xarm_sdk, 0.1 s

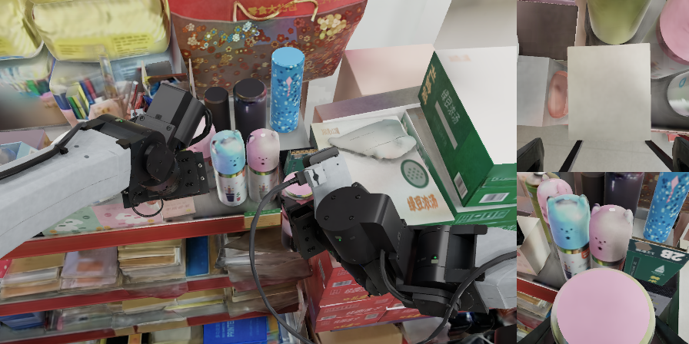R 260 -57 181, 86 29 -41, 33 -94 4, 49. L 351 146 122, 48 5 -88, 9 -100 0, 83. Camera -62 48 670, 61 -8 -79, -13 -99 0
right.set_servo_cartesian([260.4, -57.4, 180.6, 175.1, -65.6, 24.0])
right.set_gripper_position(422)
left.set_servo_cartesian([350.6, 146.3, 122.3, -179.7, -28.6, 5.2])
left.set_gripper_position(717)

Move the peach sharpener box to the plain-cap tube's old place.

right.set_servo_cartesian([257.2, -59.6, 186.7, 178.7, -66.9, 22.2])
right.set_gripper_position(324)
left.set_servo_cartesian([359.5, 145.5, 124.0, -179.2, -29.5, 6.1])
left.set_gripper_position(713)
